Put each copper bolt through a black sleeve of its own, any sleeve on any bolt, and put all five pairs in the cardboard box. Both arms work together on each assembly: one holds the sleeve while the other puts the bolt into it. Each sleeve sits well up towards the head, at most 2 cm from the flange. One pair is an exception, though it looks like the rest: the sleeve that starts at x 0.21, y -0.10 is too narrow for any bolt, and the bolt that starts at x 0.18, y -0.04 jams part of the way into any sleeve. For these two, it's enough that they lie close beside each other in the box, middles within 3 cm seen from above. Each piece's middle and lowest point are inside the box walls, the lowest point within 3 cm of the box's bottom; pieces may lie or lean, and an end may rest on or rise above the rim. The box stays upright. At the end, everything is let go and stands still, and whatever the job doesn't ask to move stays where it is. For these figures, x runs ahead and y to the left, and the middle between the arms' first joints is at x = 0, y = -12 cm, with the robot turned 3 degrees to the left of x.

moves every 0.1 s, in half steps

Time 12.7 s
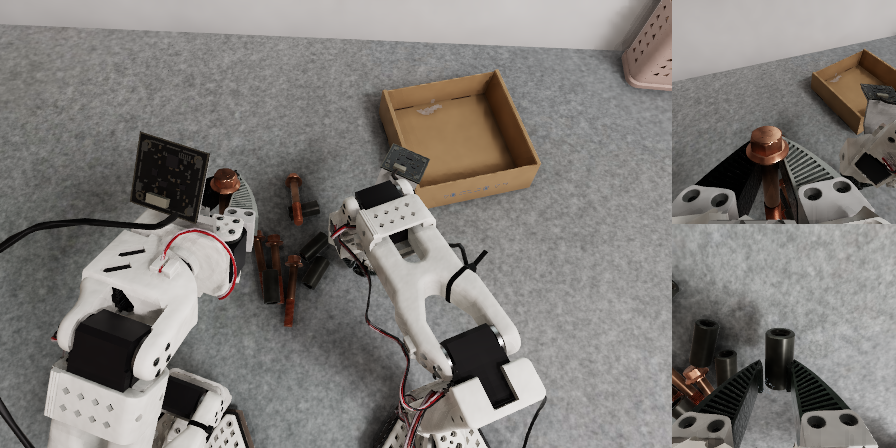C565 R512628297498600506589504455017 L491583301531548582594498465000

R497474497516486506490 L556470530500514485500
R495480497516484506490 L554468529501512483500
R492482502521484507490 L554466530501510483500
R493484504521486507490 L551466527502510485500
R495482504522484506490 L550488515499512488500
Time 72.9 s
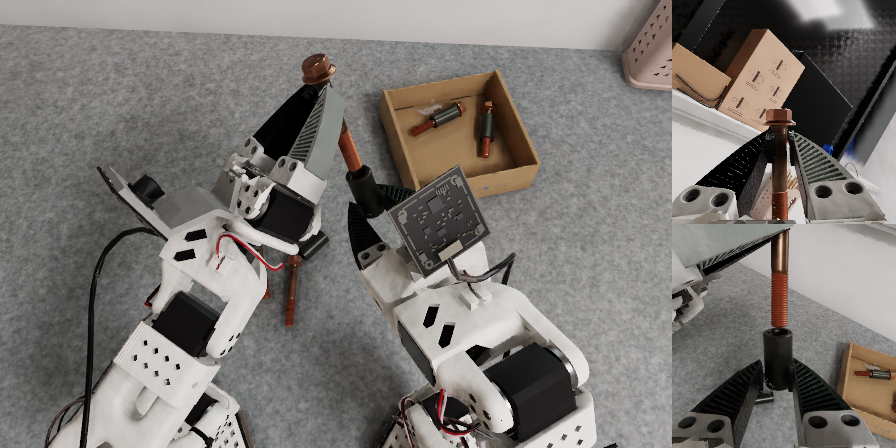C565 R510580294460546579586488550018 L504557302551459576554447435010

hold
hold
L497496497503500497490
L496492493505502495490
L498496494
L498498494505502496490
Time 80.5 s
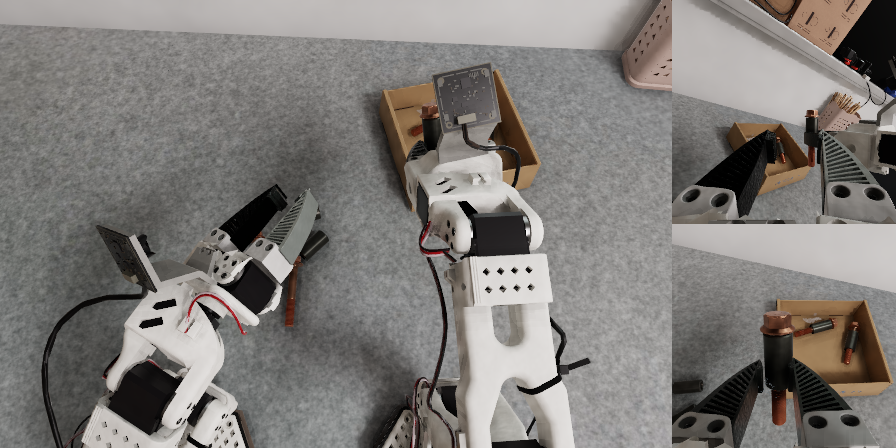C565 R528598316497564577599490512018 L497581297550504586573444460027

R537526544492518502490 L498514501485500513500
R540530545490516501490 L498516501483500515500
R538530546490516503490 L498514501483500515500
R537532544488516503490 L498514501483500513500
R540536545486514502490 L498514501483500513500
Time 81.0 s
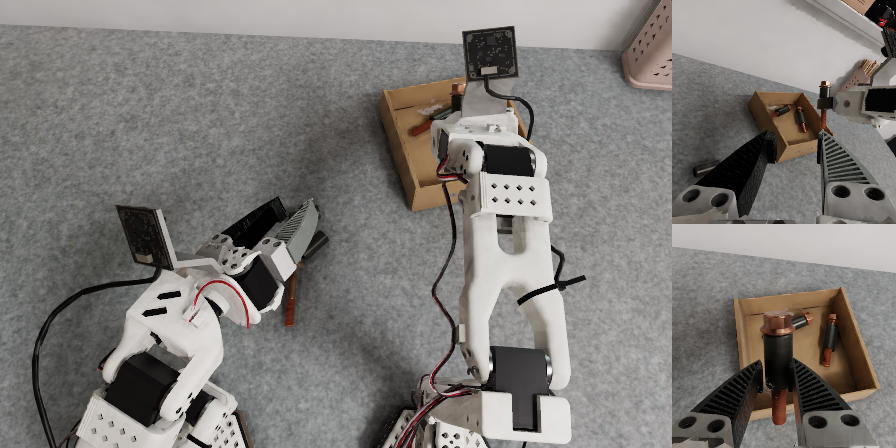C565 R537606328506571570600491500018 L497587298548526584580448470027

R539532541488514503490 L498514501485500513500
R537532542490512503490 L498514501483500515500
R537532544490512503490 L498516501482500516500
R537532542490512503490 L498514501485500513500
R528538540496508501490 L498516501483500513500
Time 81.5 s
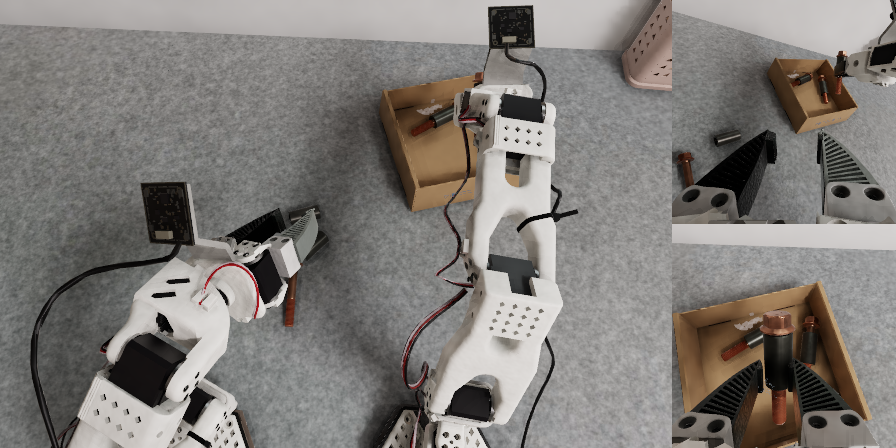C565 R546615339511578562599492493018 L497592298544544578585453478027

R520550536 L498518501480502516500
R514544527501504502490 L499514502485502513500
R510518514 L499516502482502516500
R505498505 L498524501474502518500
L499526502474502518500
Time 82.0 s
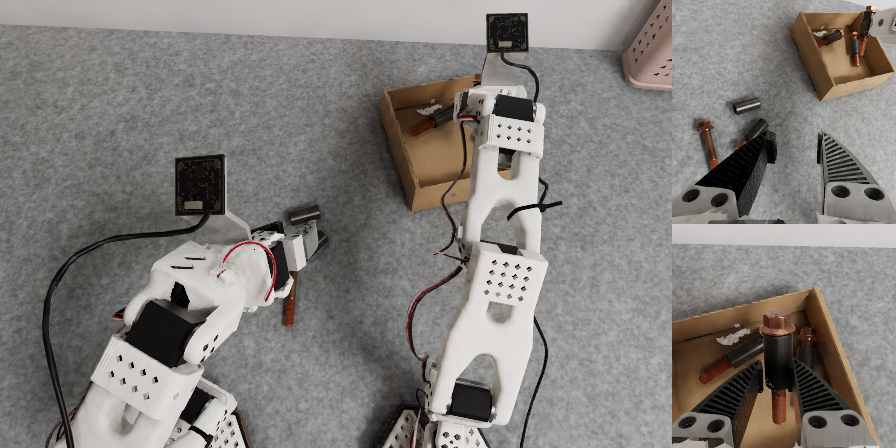C565 R549623345512578562599492491018 L497599298537565566592462486027

L499526502474502520500
L499524502472502520500
L499524502472502518500
L499526502474504518500
L499526502474504518500
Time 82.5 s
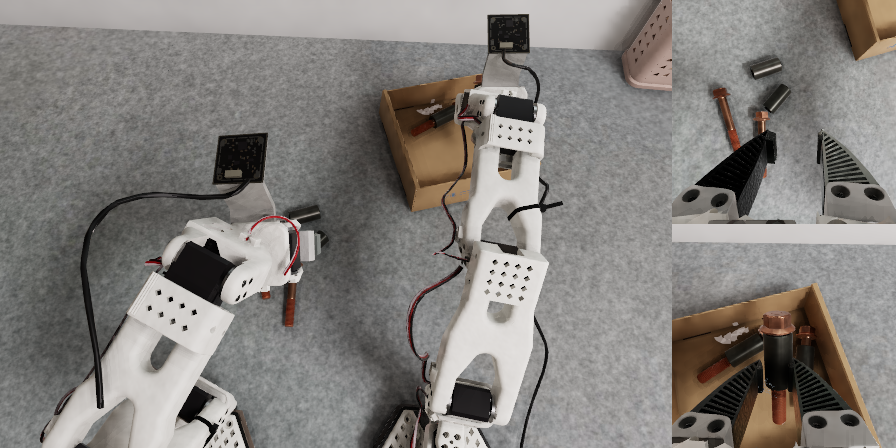C565 R549623344512578561599493490018 L496609298524588542597478492027

L499526502472504518500
L499524502472504518500
L499524502471504516500
L499524504471504516500
L499526504471504516500
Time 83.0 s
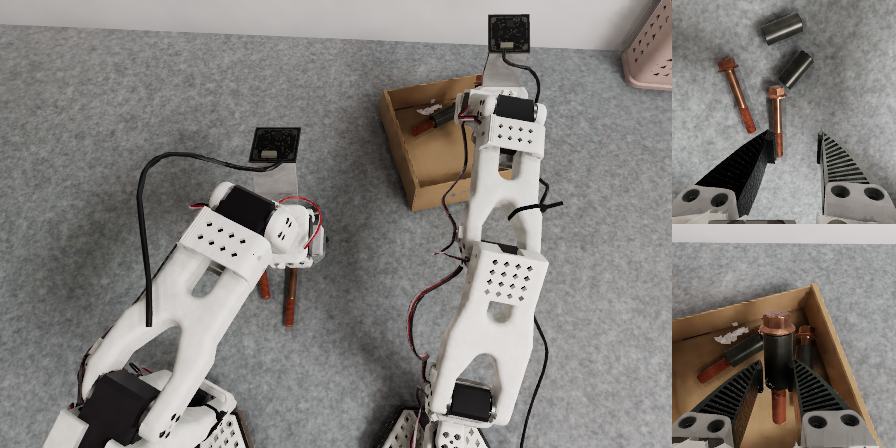C565 R549623344512578561599493490018 L496618298508599514600492494027

L499524504473504516500
L499524504482502509500
L499524504491502505500
L501520504495502504500
L501518504
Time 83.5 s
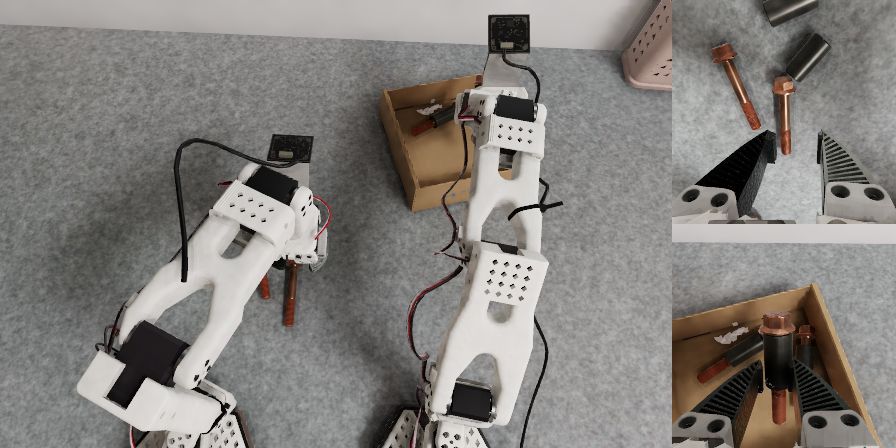C565 R549623344512578561599493490018 L496624298501600500600499493027

L501516502498500501500
L501514502498502501500
L500518500497502503500
L498518501495500504500
L498514499
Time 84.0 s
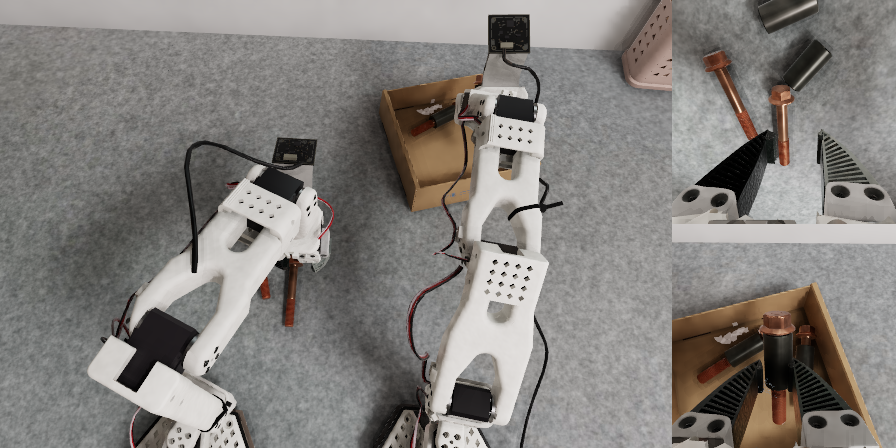C565 R549623344512578561599493490018 L496627299500600498600500493027

L498508501
L500504500
hold
hold
hold
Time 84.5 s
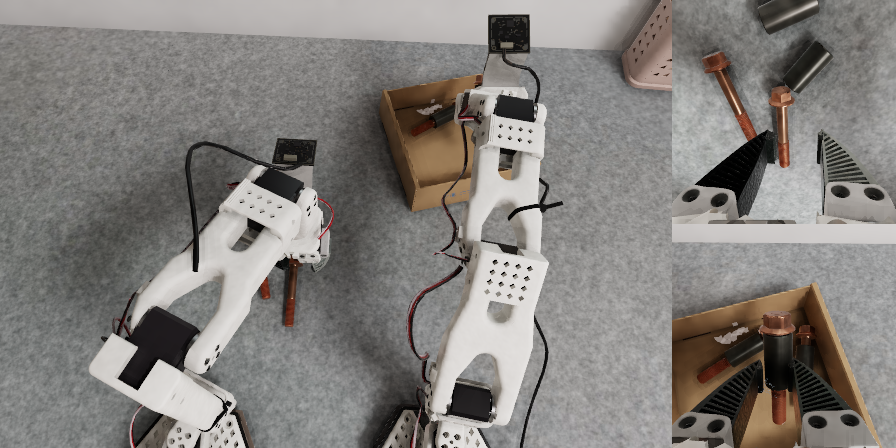C565 R549623344512578561599493490018 L496627299500600498600500493027

hold
hold
hold
R499518498496500501490 L496516501500500500488
R500532500494500502490 L494528502498498501488
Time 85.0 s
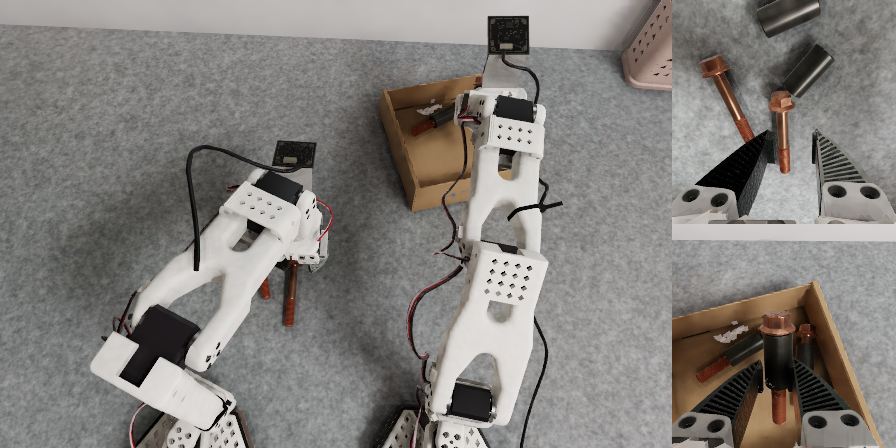C565 R549625344512579560599493490018 L496630299500600499600500493021

R502534499494500502490 L493528498496496501491
R500526500 L498522499
R501516502500500500490 L498518499
R500518500 L498514499
R499518498496500501490 L499514498
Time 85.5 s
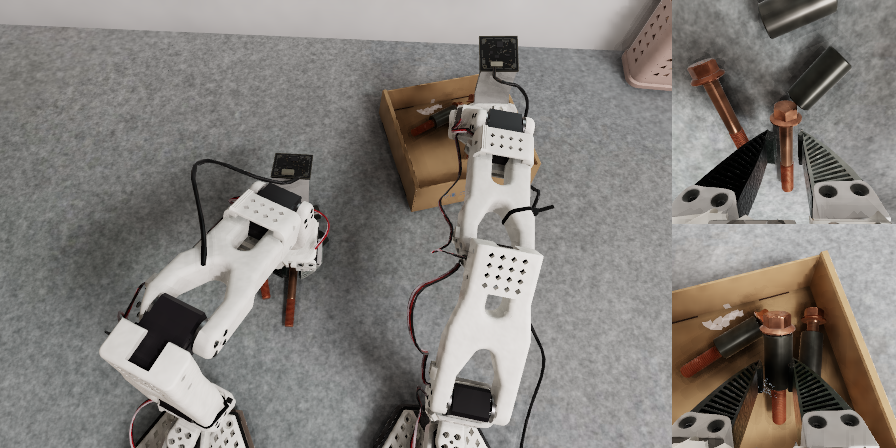C565 R549632344511582556599493490018 L495635299499600498600500494015

R500508500 L499510498
L500510500
L500512500
L499514498
L499508498
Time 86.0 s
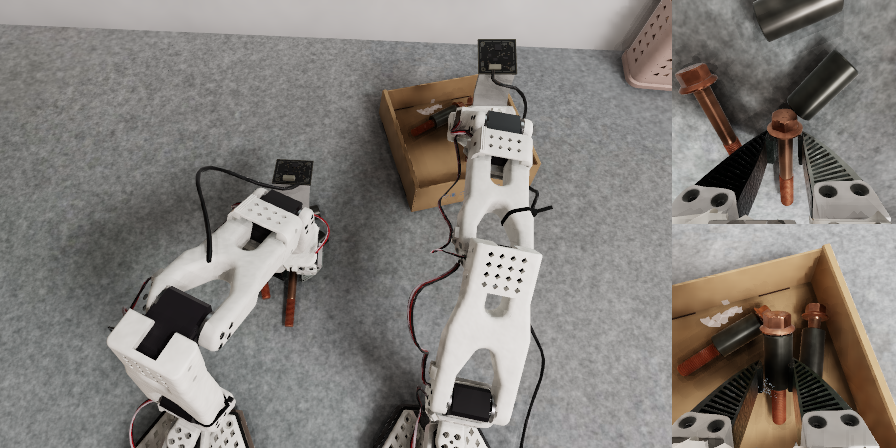C565 R549632343511582556599493490018 L495638299499600498600500494015

hold
hold
hold
hold
R500500500500500500514 L500500500500500500484
R501500502500500500512 L501498502500500500484
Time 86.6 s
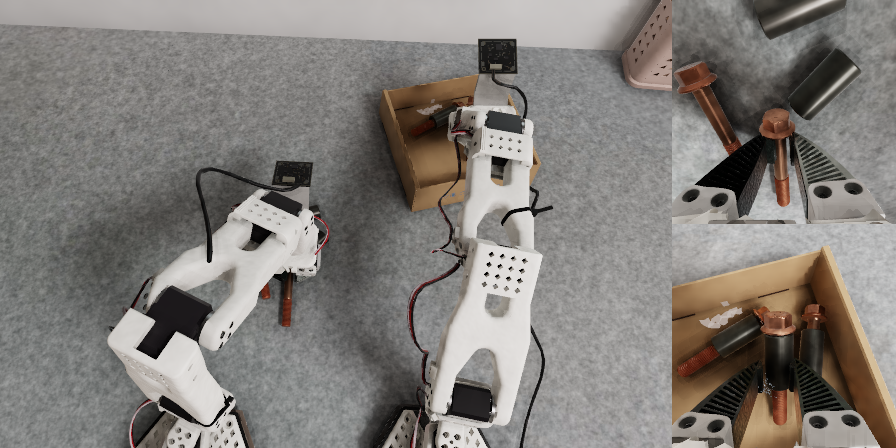C565 R549632344511582556599493490019 L495638299499600497600501494010

R498500501500500500510 L500500500500500500490
R499506496 L500500500500500500490
R499506496 L500500500500500500490
R499504498
hold
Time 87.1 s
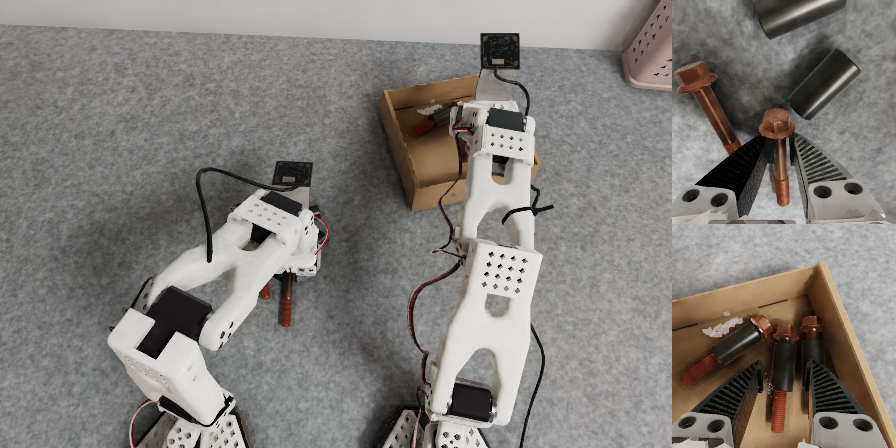C565 R549630345512580559599493490029 L495638299499600497600501494010

R491478496498498501500 L501468504
R485458490500496500500 L502436506504500499490
R478446481499488496500 L492430508517498493490
R472456468493480491500 L482436509528496488490
R463474473489470489500 L472444506530496488490
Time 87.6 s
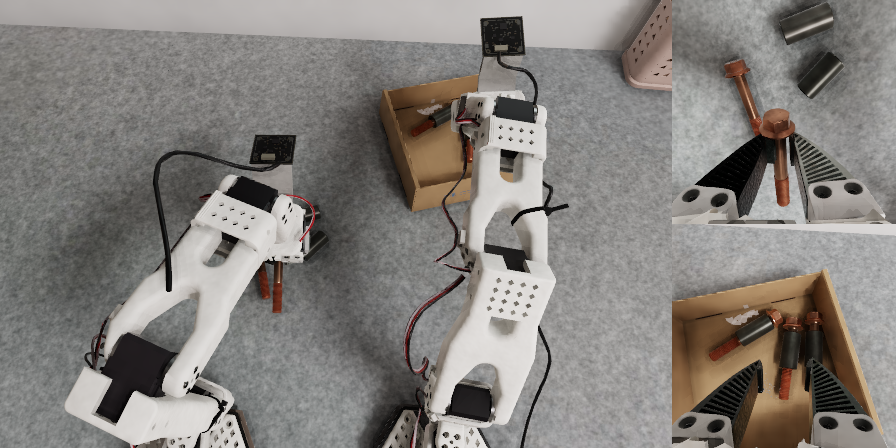C565 R546621340510581557599490497029 L492624300505599510600496496010

R461490480488468487500 L470454504530496489490
R462498482488466487500 L471456502531496491490
R462496484488466487500 L470458498529496494490
R464498483489466489500 L471456500530496496490
R462494482490466488500 L471456500531494498490
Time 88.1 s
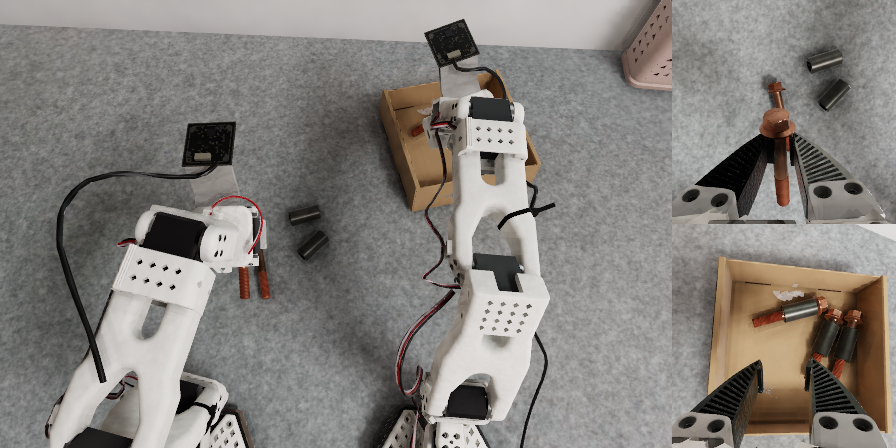C565 R537620335504586550595481526029 L484612301509592539600490499010

R462494482490466488500 L471456502531494500490
R462496484490464488500 L471456502534494501490
R464496483490464488500 L471452502534492503490
R464496483490464488500 L470448504535492505490
R466498483491466490500 L471448506537492506490
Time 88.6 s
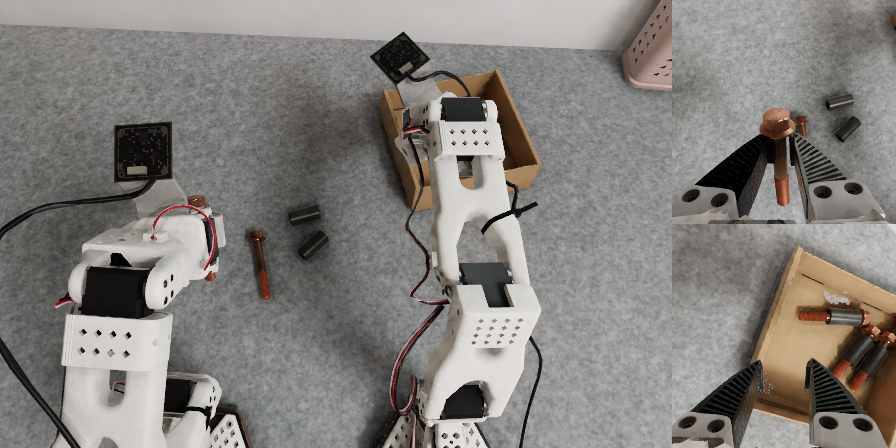C565 R529619331499590543581475554029 L476601301504578563600492503010

R466498483491466490500 L471446506539490506490
R464498483493464490500 L472442506538490508490
R464498483493464490500 L472440506541492511490
R467496486493464490500 L472438506541492513490
R468494488495466491500 L472440504537490514490
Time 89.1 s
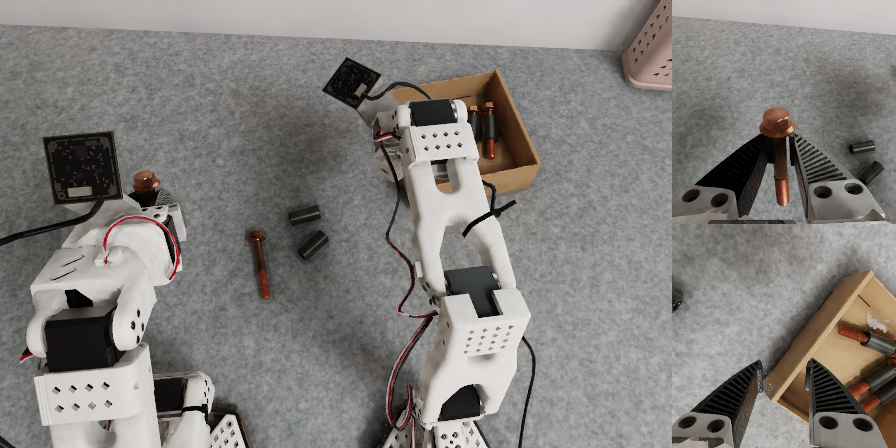C565 R522619326496594535561475575029 L470591302493560580599498510010

R467500486493466491500 L484458502525494508490
R465506485493464490500 L496476501513498503490
R467506484493464491500 L500484500509500502490
R468506482491464490500 L500482500509500502490
R468504484493464491500 L500484500509500502490
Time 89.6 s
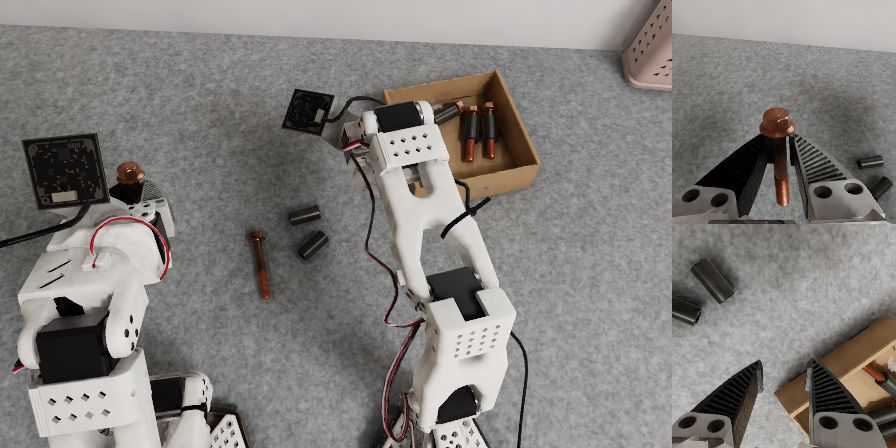C565 R514620322494596527535477591029 L467588303489554584599500513010

R467504486493464491500 L500484500509500502490
R468506484492464492500 L500488500507500502490
R467506484493464491500 L500492500
R467504484493464491500 L500496500
R467504484494464493500
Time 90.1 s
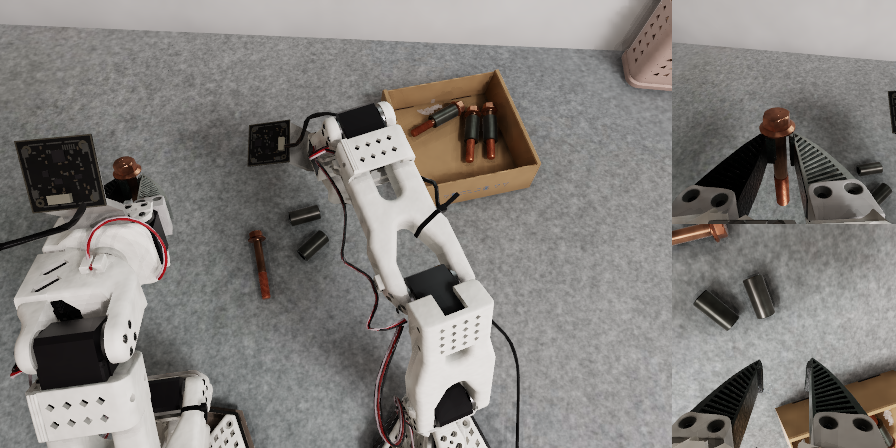C565 R507621319493598519504481598029 L467586303489551586599500513010

R469506486494464493500
R469508486494464493500
R481506491496478495500
R488512493497486497500
R493518496498488499500
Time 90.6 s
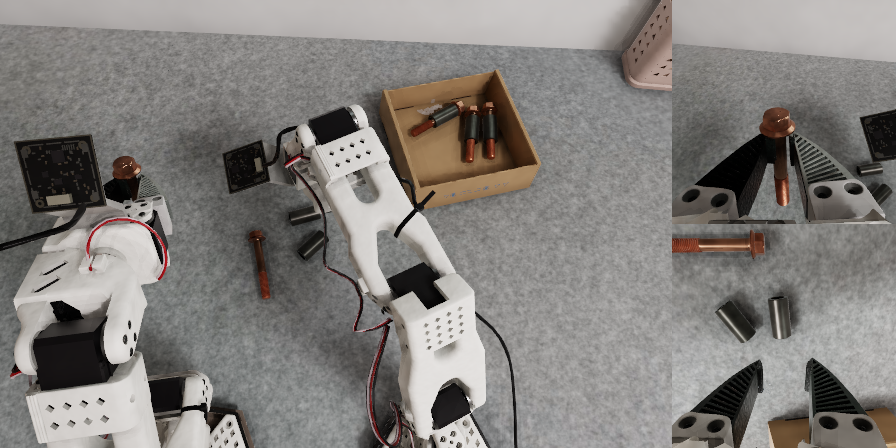C565 R501622316494599514482485597029 L467586303489550586599500513010

R490520494498488499500
R492518494498490499500
R492518494498490499500
R495518495498490499500
R493516496498490499500
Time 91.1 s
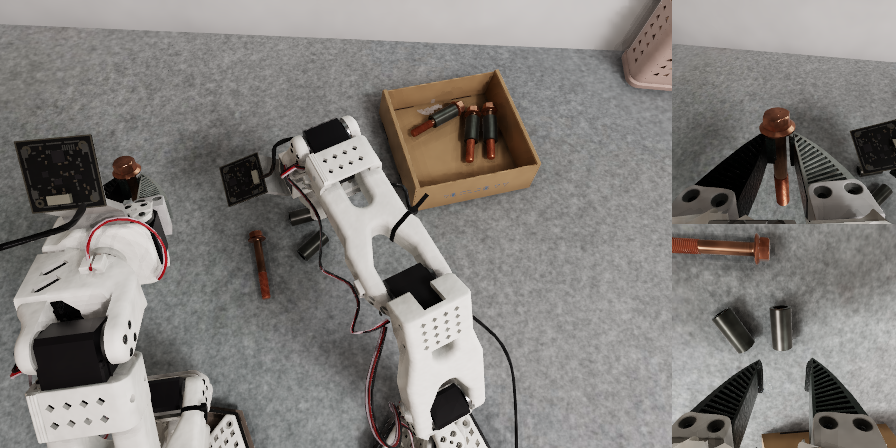C565 R500625316494599514477485596029 L467586303489550586599500513010

R493514496498492499500
R495508495498494499500
R497504497
R497504497
R497504497
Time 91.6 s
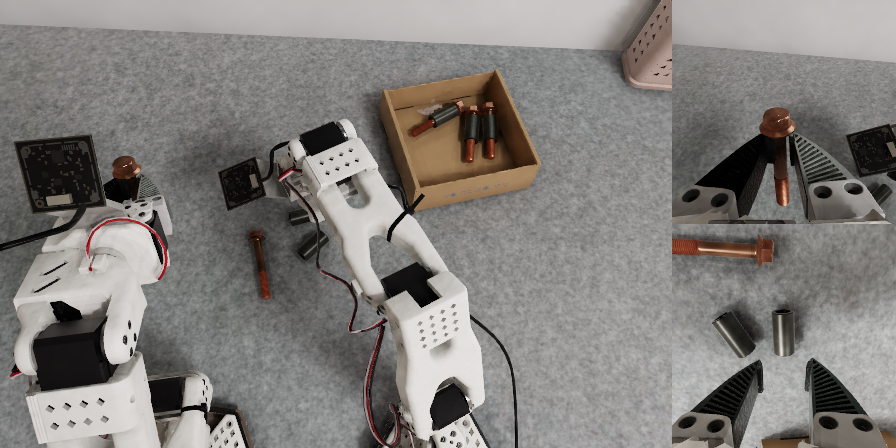C565 R499627316494599513475486596029 L467585303489550586599500513010

R498502499
hold
hold
hold
hold
R496516501500498500493
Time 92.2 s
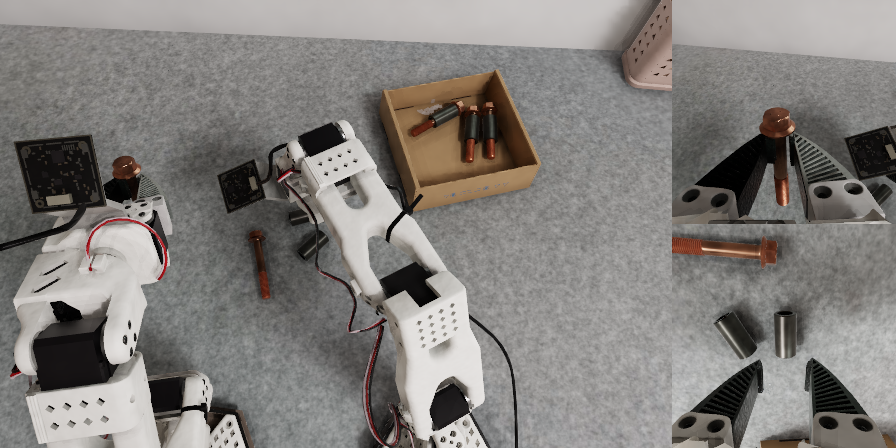C565 R499628316494599513474486596028 L467585303489550586599500513010

R497528503500498500493
R499528502500500500495
R499522502
R499520502
R500518500
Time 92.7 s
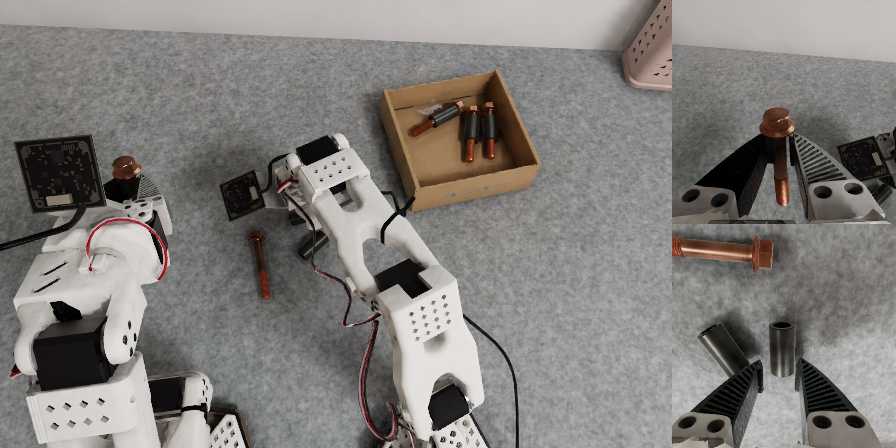C565 R499633317494599513473486595023 L467585303489550586599500513010

R500512500
R500512500
R499514502
R501516502
R500508500
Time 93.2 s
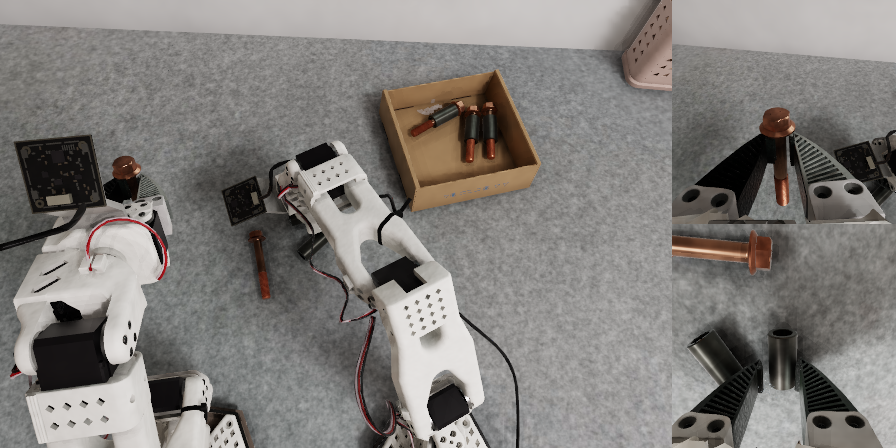C565 R498637317494599513473486595023 L467585303489550586599500513010

hold
hold
hold
hold
R498500501500500500477
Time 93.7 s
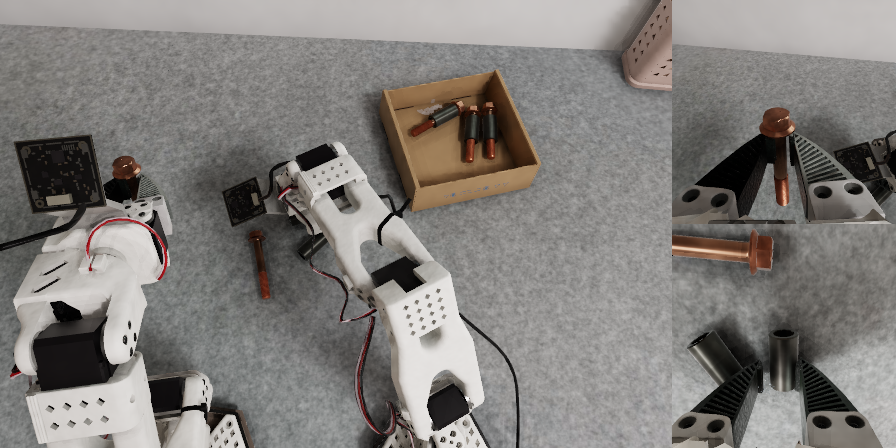C565 R498637317494599512473487595023 L467585303489550586599500513010

R498500501500500500477
R501500502500500500483
R500500500500500500483
R500502500500500500483
R502470499502502501490
R501440498
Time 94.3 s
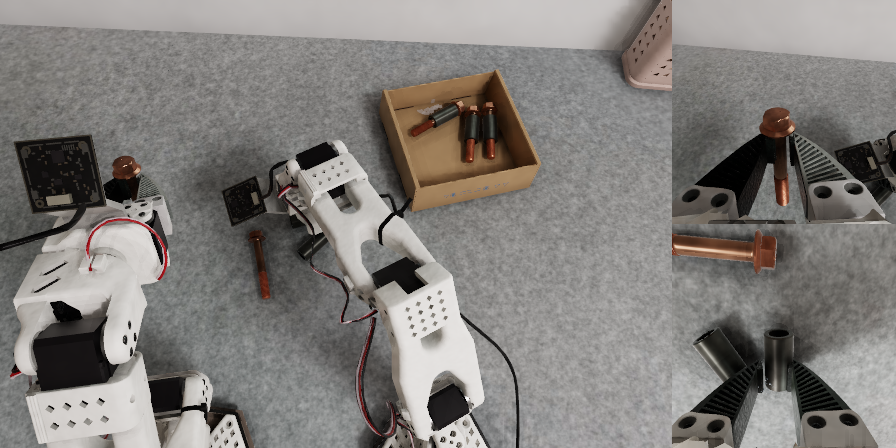C565 R499635316495599511473488596017 L467585303489550586599500513010

R500446500505502503490
R501464496510512507490
R503466489514524513490
R504472486517526516490
R504480484515526517490
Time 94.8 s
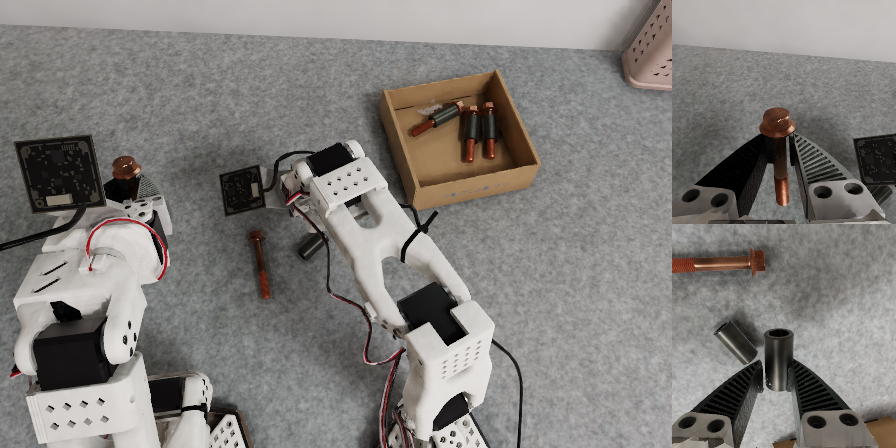C565 R499625314488596524489475596017 L467585303489550586599500513010

R504480484513526517490
R503478487514526519490
R503478487514526521490
R503480487514524521490
R504480486512524521490
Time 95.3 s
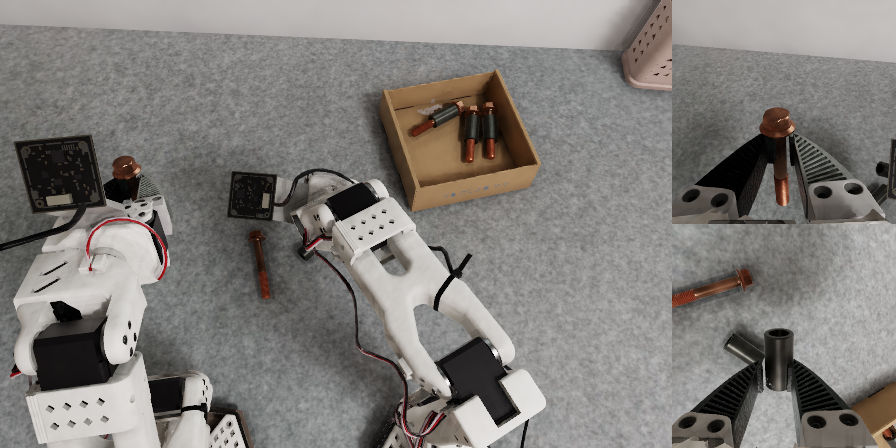C565 R499620311480590538514464592017 L467585303489550586599500513010

R504480486513524523490
R503478487513524523490
R503478487511522524490
R503478487511522526490
R504480486510522528490
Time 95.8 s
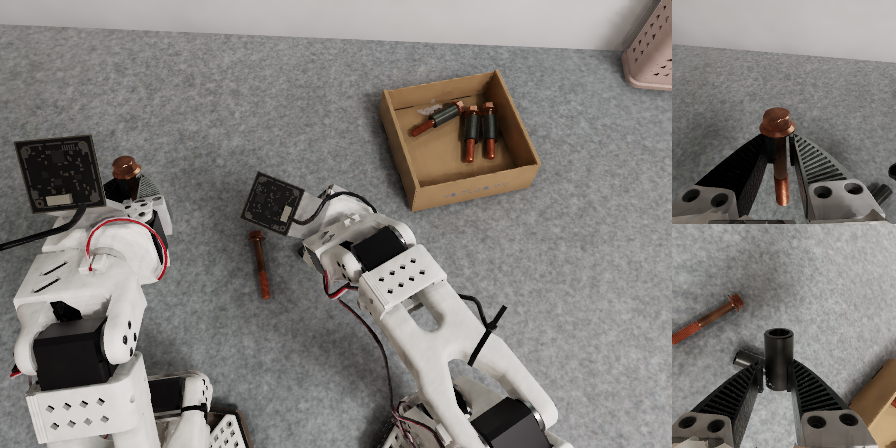C565 R500615307470579553543462581017 L467585303489550586599500513010

R504480486510522528490
R503480487508520529490
R503478487508518529490
R503476487508518529490
R503478487507518531490
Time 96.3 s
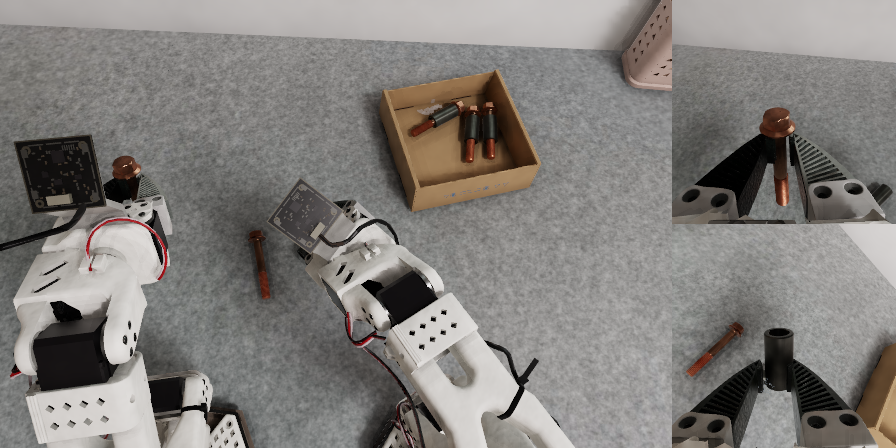C565 R500610303461566565566471569017 L467585303489550586599500513010

R503480487507516531490
R503478487507514531490 L528492503499516496490
R504478486507514531490 L555486505498530492490
R504480486505514532490 L566478504500534492490
R504482484503514532490 L563476503500534492490
